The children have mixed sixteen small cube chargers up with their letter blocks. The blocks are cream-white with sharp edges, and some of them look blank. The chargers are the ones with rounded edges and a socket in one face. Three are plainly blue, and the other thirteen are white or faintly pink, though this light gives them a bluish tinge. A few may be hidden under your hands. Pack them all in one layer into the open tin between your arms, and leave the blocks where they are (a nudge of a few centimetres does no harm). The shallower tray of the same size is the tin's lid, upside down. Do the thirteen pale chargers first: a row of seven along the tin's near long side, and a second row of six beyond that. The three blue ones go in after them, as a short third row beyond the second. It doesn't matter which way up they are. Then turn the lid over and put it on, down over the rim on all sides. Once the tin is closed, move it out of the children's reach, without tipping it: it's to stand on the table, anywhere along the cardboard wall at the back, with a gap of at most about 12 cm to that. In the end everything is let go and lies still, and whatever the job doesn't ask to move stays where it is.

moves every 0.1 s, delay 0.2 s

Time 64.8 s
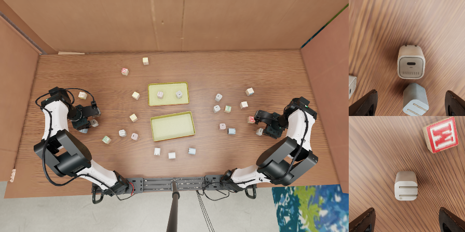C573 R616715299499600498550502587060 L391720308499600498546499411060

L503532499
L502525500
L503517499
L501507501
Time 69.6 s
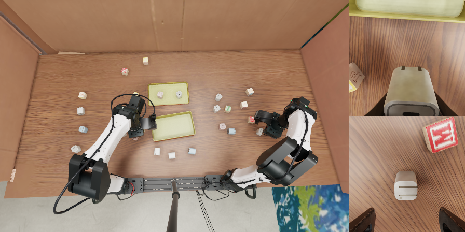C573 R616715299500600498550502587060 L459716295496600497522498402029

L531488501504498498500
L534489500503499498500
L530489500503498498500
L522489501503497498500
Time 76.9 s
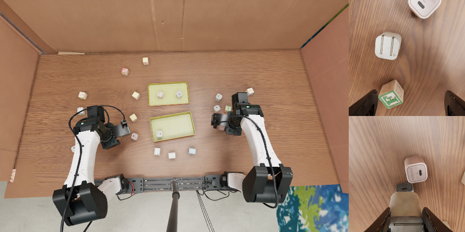C573 R567710300505600502517497599029 L430712285502600502540501409059

R462493501501496501490 L458488498502499501500
R472493503502498501490 L469489502
R473492506502498501490 L468489501502502501500
R469491508502497501490 L463489500502501501500
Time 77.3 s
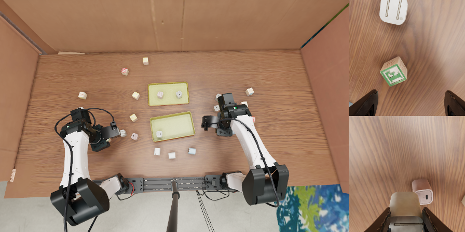C573 R557710299505600501511498599029 L420712283502600501544500410059

R461491508502496502490 L455489500502499502500
R471491507502498502490 L467489501
R471491507502498502490 L466489500501501502500
R466491507501497502490 L461489498500500502500
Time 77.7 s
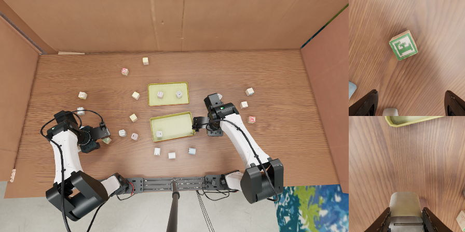C573 R546710299505600500504499600029 L408711281503600501547500412059

R458491507501495503490 L452489497500498502500
R469491506501498503490 L464490498
R468492506501498503490 L464491496501500503500
R466492506501497503490 L463492495500500503500
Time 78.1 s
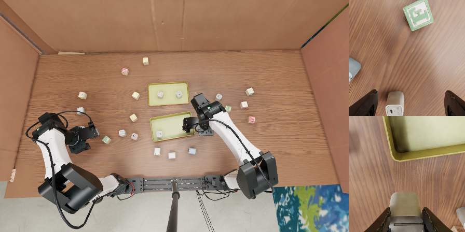C573 R536710299506600500498500600029 L397710280503600500551498414059

R463493506501495504490 L460493495500499503500
R468493505500496504490 L465494495500499503500
R478492505500498504490 L475493496
R484497506500498504490 L480496496500500503500
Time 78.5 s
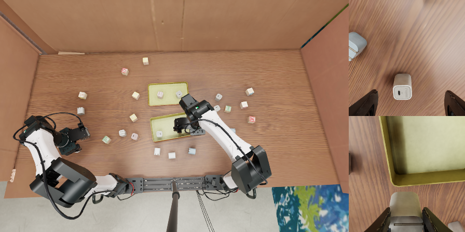C573 R526710300506600500492501600029 L387711279503600499553498415059

R489500507500498504490 L482498496
R489502507500497504490 L482500496500500503500
R489502507501496504490 L483499496500500503500
R489501508501496505490 L483499498501500504500
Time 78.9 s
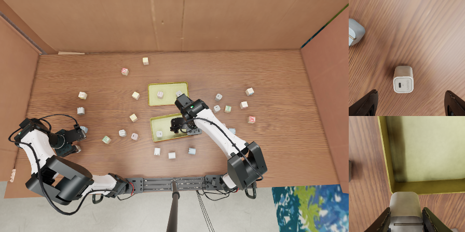C573 R523712300507600498491503600029 L383712277504600498554496416059

R490501507501495504490 L484499498501499504500
R490502506500495504490 L484500497501499503500
R490502506500495504490 L486501496
R491500505500495504490 L488499496
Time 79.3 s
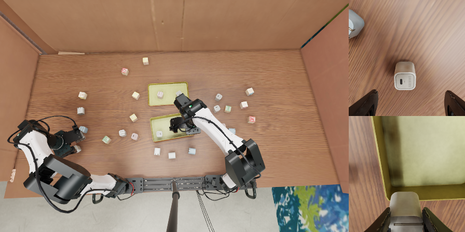C573 R522713301506600498489502599029 L381713276503600498555496416059

R492498504501496504490 L490497498
R492496504501497504490 L491496498
R493496504501497504490 L491496499
R493496503501497504490 L492496499
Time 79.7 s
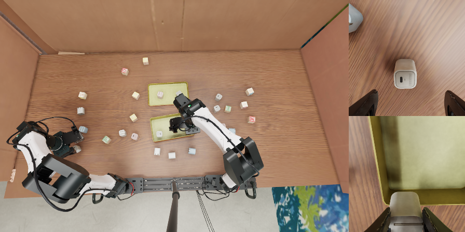C573 R522715302506600498487503599029 L380715275503600498556496417059

R493496503501497504490 L492496499
R494496503500498504490 L492496500
R495496502500499503490 L494496500
R496496503 L495496501
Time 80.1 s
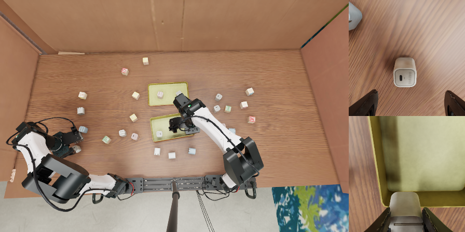C573 R521715302505600498485503599029 L379715275503600498556496417059

R498497503 L498498501
R499498502 L499498501
hold
hold
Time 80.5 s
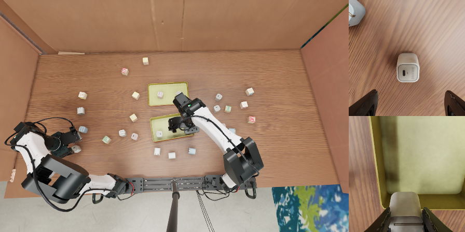C573 R520714302503600498484503599029 L378714275501600498555498417059

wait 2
R500510502
R499521502
R501529500 L499515499500498500500
R506533492496500497490 L497529499500497501500
R508527489496500496490 L502531495498497498500
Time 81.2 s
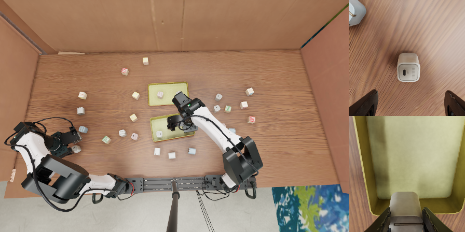C573 R518716305500600502484498599029 L377714276500600499555499417059

R508521489496500497490 L510537490496497495500
R507519491497500497490 L509538492497498496500
R518518488497500497490 L509534492497498496500
R530517485496500497490 L510527492496498495500
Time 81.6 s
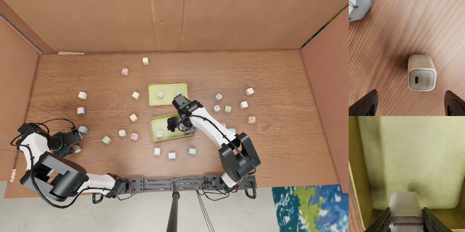C573 R518722305500600501484499599029 L374722277497600501556502417059

R525512484497500497490 L508516493497498496500
R514504489 L508511493498498497500
R504499493 L508509493498499497500
R505499493 L509509493498499497500
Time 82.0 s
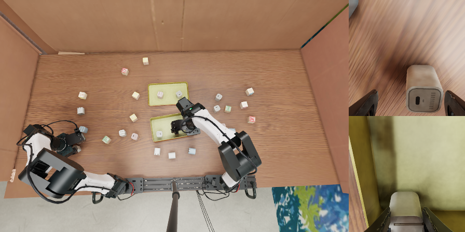C573 R523727302502600498484503599029 L374727277498600500556501417059

R506500493 L509509493498499497500
R506500493 L509509493498499497500
R506500494500500499514 L507506495498499498462
R506500494500500499507 L503503497499499499462
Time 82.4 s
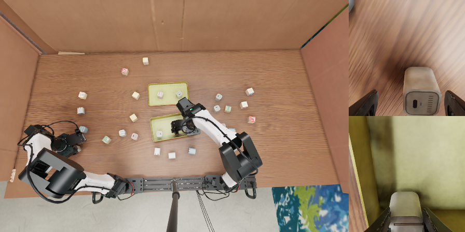C573 R523726302502600499484502599029 L375728276499600499556500417059

R504500495 L502502498499499499483
R503501497 L502502499499499499493
R503501498 L501502499499499499492
R502501500 L502502499499500499492
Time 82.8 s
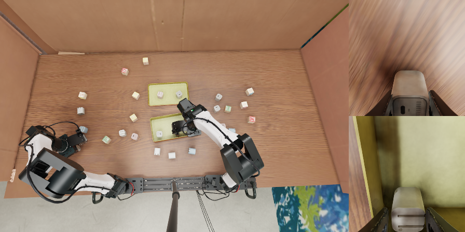C573 R523726301502600499484502599036 L376729275500600498557499418029

L501502499
L501502499
L501502499
R500489501503500501500 L499490500502500502490
R499477502506500503500 L498479502504500505490
R499464503509500506500 L497464502506500509490
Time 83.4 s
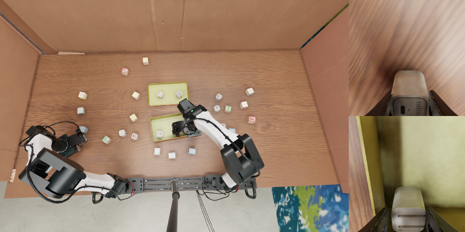C573 R524726301502600499484502599036 L376729275500600498557499418029

R500458502511500507500 L496450503509500512490
R499465502506506505524 L507447505508502511490
R498473504502511504524 L520454506505504507490
R496481508499513503511 L525465507503505504490
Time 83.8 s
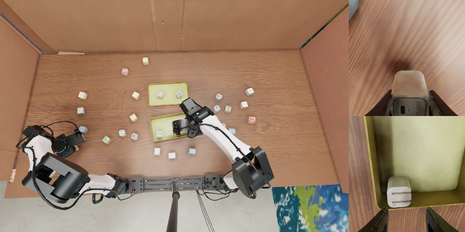C573 R523715302495599510484489598042 L376722275494600502557505418029

R492483519501516504500 L532476510502505503490
R491488525500518505500 L537483510502505503490
R491493528499519505500 L543486509502504502490
R492498528497519505500 L543486508503504502490
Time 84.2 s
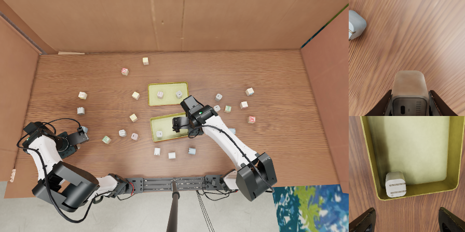C573 R522709304493599512494487599059 L385714276493600502553506416029

R490498528497519505500 L542487508503503502490
R489498528497519505500 L542488508503503502490
R488499528497519506500 L543489508503502502490
R488500529497520506500 L543489508503502502490
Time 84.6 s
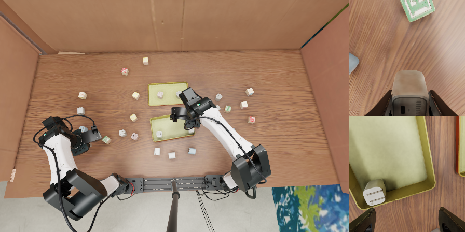C573 R520707312492599514510487599059 L399713279494600502548505412029

R489500529497520506500 L543489508503501501490
R489500529497520507500 L543489507503501501490
R489500529497520507500 L543490507503501501490
R489500529497519507500 L543490507503500501490
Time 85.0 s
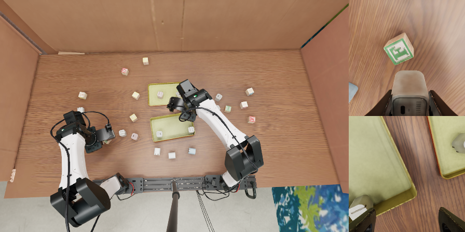C573 R517707320491598515525487596059 L412712281494600501543504410029

R488501529497519506500 L543490507503500501490
R488501529497519506500 L543491506503500500490
R489502529497520506500 L543490506504500500490
R490502529497520507500 L543490507504500500490
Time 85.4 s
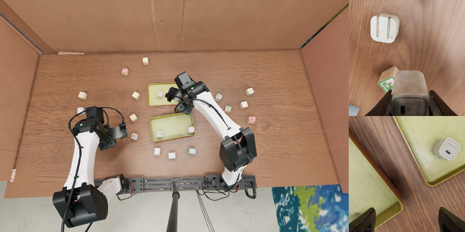C573 R514707329490598517543489590059 L428712283494600499537502407029

R491503529497520507500 L543490507503500499490
R491503529496519507500 L543489509503500499490
R492506526496519506500 L544488512504500499490
R493508524497519506500 L546487514505500498490
